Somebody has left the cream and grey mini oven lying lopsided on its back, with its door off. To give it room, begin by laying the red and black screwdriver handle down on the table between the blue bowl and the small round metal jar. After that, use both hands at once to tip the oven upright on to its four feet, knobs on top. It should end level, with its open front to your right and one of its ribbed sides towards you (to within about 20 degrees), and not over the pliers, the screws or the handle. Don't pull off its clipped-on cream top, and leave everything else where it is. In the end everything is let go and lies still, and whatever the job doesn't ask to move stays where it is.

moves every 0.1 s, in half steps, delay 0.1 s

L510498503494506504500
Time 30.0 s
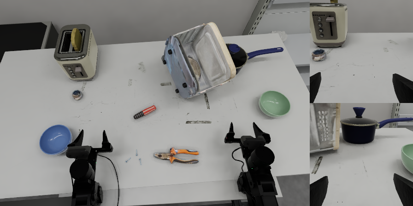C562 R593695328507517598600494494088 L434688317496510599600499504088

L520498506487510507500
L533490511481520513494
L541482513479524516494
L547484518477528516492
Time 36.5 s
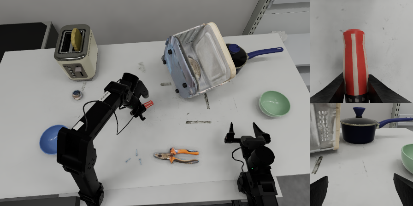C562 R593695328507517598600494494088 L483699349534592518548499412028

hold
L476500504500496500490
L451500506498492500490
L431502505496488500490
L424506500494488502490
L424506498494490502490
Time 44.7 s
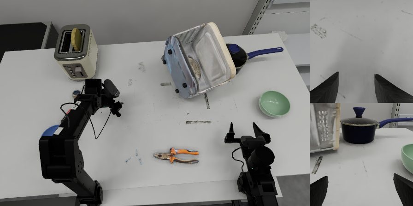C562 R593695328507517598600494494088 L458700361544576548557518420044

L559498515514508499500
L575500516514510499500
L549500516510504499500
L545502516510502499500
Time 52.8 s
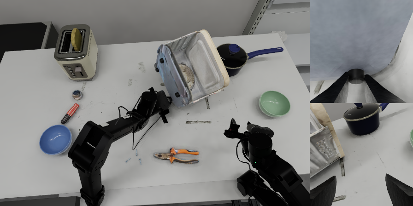C562 R583679323505542591596522484066 L516701361565546560538549421022

L507498509
L508498503
L506498500502498500473
L502496500502498500473
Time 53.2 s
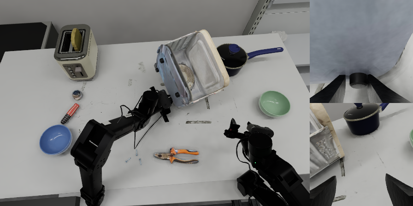C562 R583679323505542591596522484066 L517702362565546561538549422022

L500492502502498500479
L500492502502498500479
L500494502502498500479
R492494499496504506500 L497494484
R484488497489508511500 L495492465
R478484494485512515493 L483494442500496500490
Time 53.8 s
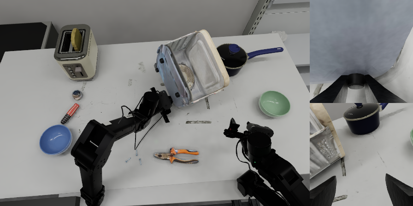C562 R581677323505545589595525482066 L516702361563546563540550423022

R477486492483516517493 L476494426498496500490
R477488490485518517500 L478494428498498498490
R500500500500500500500 L500500500500500500490
R500500500500500500500 L500500500500500500490
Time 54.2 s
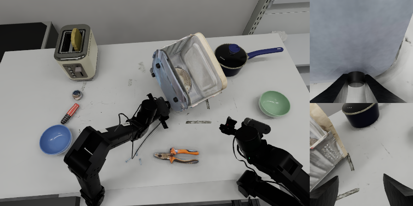C562 R577674323507551586591531474059 L513701353560547565543550425021

R492498499 L511492513
R492500499 L499502516
L499500516
L499498514
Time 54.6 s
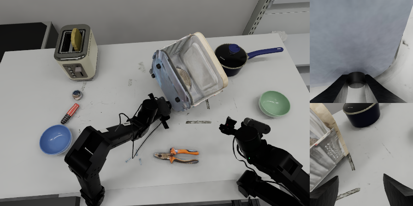C562 R576674323506552585592531475059 L515701355562545564542550424022

L499498510
L499498510
L492498501
L487498491
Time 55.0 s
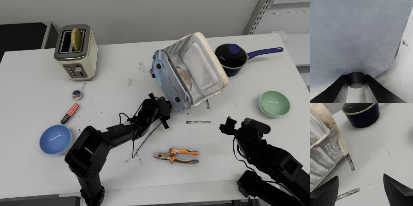C562 R576674322506552585592530475059 L515701355562545564542550424022

L483500483
L480498478
R494498502496504504500 L480496476
R488494503494508506500 L482498472
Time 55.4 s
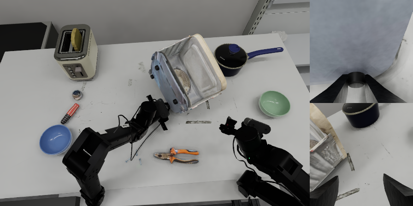C562 R576674323507553585592530474059 L512702353561544566543552426022

R477488506489514509500 L482496472
R471486506487520513500 L484498471
R469488506487524515494 L484498469
R470488504487526515494 L486498469
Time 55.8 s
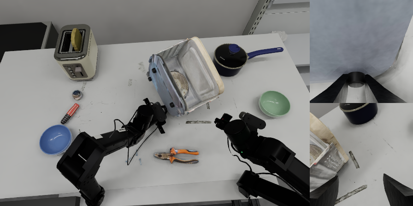C562 R570671324511560579586534462056 L509702349560545567544552426022

R470488504489526513494 L487496467
R470490504489526513500 L487496467
R470490504489528511500 L487498465
R470492504489528511500 L489496465498502498490
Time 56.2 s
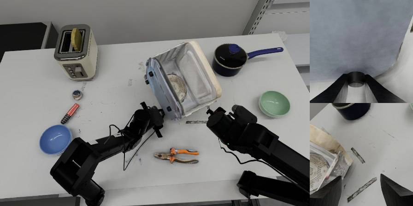C562 R562668326518567572576537447051 L506701344559545567544552427022

R471494506489528509500 L491496465
R471496506489528509500 L491496467
R472500504489526509500 L490496469
R478504500489522507500 L492496471
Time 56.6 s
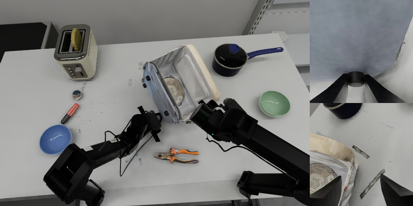C562 R555666328525572565563539433051 L503701339558545568545552427021

R482504499490518505500 L496496476
R492504495492510501500 L499496482
R494506496494508502500 L505496490
R492506497494508502500 L507494493
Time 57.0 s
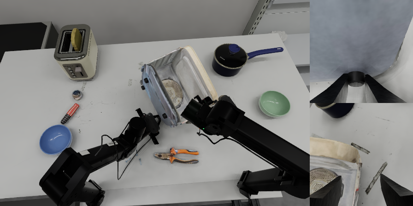C562 R552666329528574561556539427051 L502701338558545568545552427021

R488508499492510501500 L506494494
R488508499492510501500 L508496497
R490508497492510501500 L510494499
R494508496492508499500 L510494499
